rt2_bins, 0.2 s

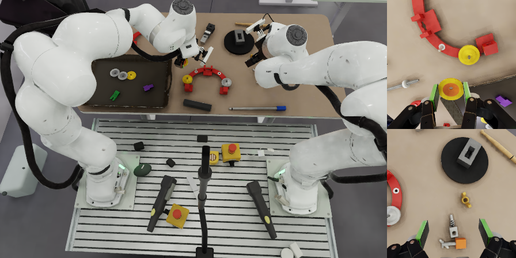R 468 -225 107, 45 17 -88, 60 -79 16, 88. L 443 92 98, 14 5 -99, -94 31 -12, 45. Camera -313 9 1073, 41 2 -91, 4 -100 -1

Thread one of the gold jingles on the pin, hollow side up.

0 128 128 128 128 128 128 0 132 101 125 119 146 169 241
